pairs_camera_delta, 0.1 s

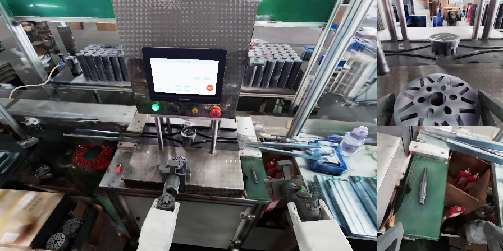R 355 220 741, 8 -7 99, 98 -15 -9, 89. L -50 174 858, 16 -58 80, 99 11 -11, 89. Base. Camera 742, 0 -74 -67

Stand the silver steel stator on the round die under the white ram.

R: position x=+0 y=+0 z=+0 rotation rx=+0.1 ry=+0.0 rz=+0.0 grip=-1 | L: position x=+0 y=-1 z=+0 rotation rx=+0.2 ry=+0.0 rz=+0.0 grip=-3 | base forward=+0 left=+0 turn_left=+0.0
